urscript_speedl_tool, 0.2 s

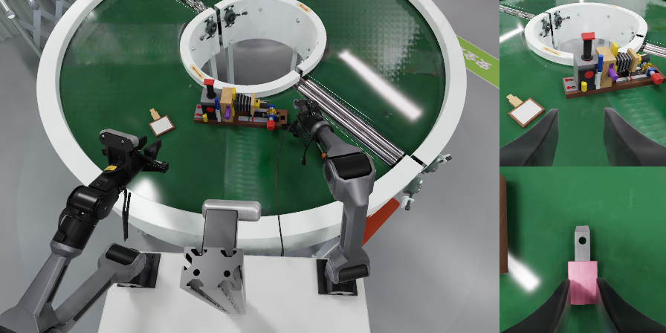R 197 899 623, 8 91 41, 99 -4 -11, 21. L -246 638 408, 29 38 88, 95 -2 -30, 35. Camera 921, 1 88 47, 100 -1 0

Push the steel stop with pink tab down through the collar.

speedl(in_tool([0.019, 0.002, -0.034, -0.01, 0.00, 0.01]), a=5) # right
rq_move(255) # right
speedl(in_tool([0.000, 0.000, 0.000, 0.00, 0.00, 0.00]), a=5) # left
rq_move(162) # left
